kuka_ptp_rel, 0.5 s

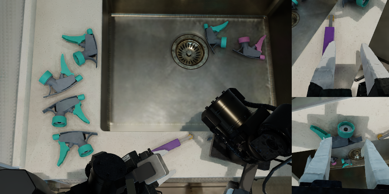R joints 34 77 -49 42 -13 -124, 204 -247 274, 4 -1 -100, 42 91 1, 47. L joints -65 121 -43 -57 2 21, 202 -118 246, 25 -84 -48, -96 -29 -1, 36. Camera 149 -25 1063, 24 -10 -97, -19 -98 5

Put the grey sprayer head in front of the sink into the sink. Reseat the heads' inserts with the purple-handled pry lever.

R: GRIP(45.7)
L: PTP_REL {A1 2.68, A2 1.70, A3 -12.43, A4 11.61, A5 -5.11, A6 1.49}
L: GRIP(35.7)
